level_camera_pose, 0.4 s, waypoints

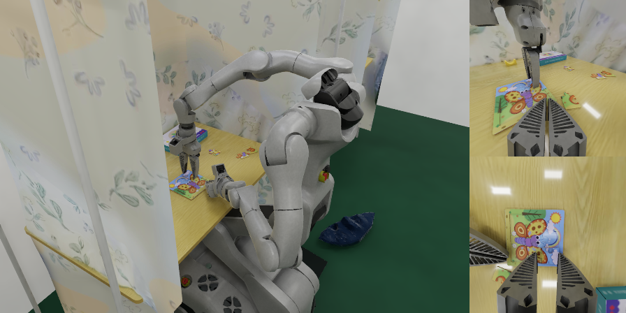R -198 1038 1390, -1 100 0, -81 -1 59, 52. L -109 1041 1322, -36 49 79, 91 0 41, 4. Camera 1061, 0 56 83, 100 0 0
R450759597499600500419499559052 L473760581464549579591500541004

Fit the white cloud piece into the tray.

R451760597499600500418499558049 L473760581464549579591500541003
